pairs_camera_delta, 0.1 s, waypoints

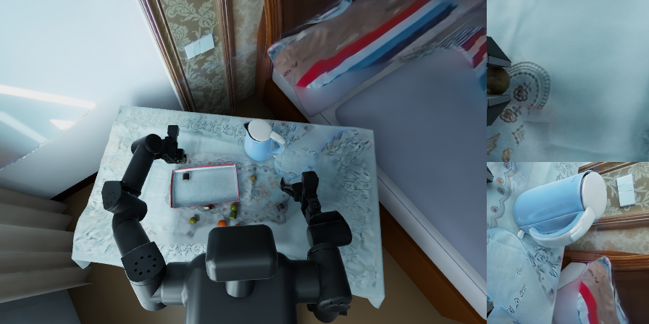R 212 53 1040, -14 -59 80, 99 -15 6, 107. L -312 -6 1268, 0 24 97, 100 -2 1, 29. Camera 1219, -1 -34 -94

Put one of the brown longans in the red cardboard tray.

L: position x=+4 y=+9 z=-47 rotation rx=+0.3 ry=+0.5 rz=+0.1 grip=-11
